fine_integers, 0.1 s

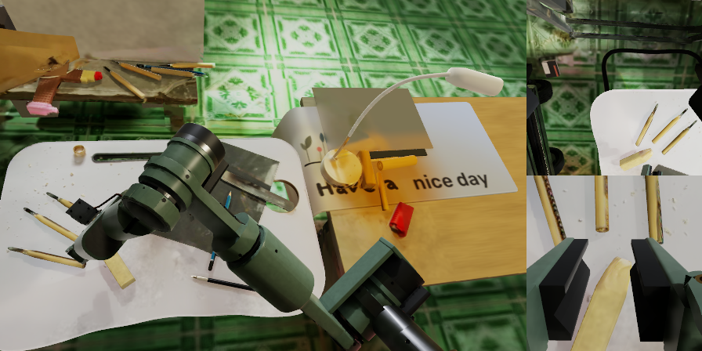R 497 67 82, 29 38 -88, 79 -62 -1, 23. L 406 422 327, 1 -1 -100, 100 -1 1, 75. Camera 251 -90 703, 47 -22 -86, -16 -97 16
49724,6702,8197,-25646,-12395,-6374,2283,40587,42230,32659,22237,21972,-32,7540

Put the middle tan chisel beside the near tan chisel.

51872,2856,8239,-27571,-9157,-6983,2406,40587,42230,32659,22237,21972,-32,7540
